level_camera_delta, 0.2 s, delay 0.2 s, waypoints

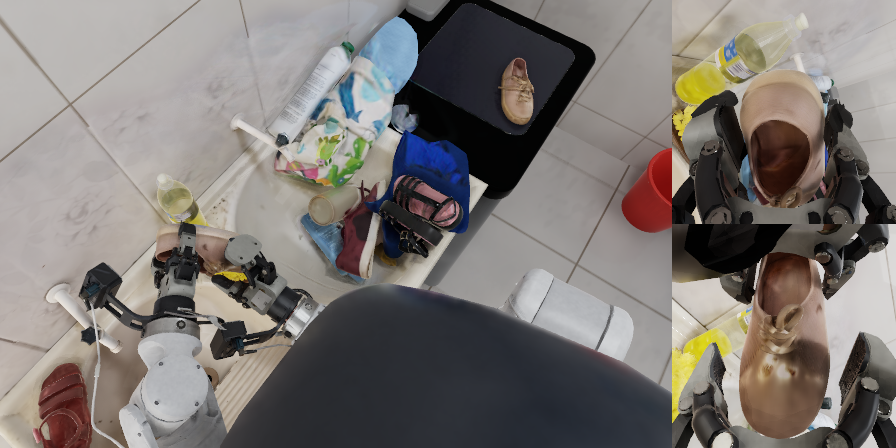R -189 688 247, -81 -22 54, 42 -86 29, 102. L -251 658 265, -15 23 96, 52 -81 28, 66. Camera 892, 0 91 41, 100 0 0

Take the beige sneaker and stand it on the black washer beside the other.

R495498502501500500459 L500500500500499501459
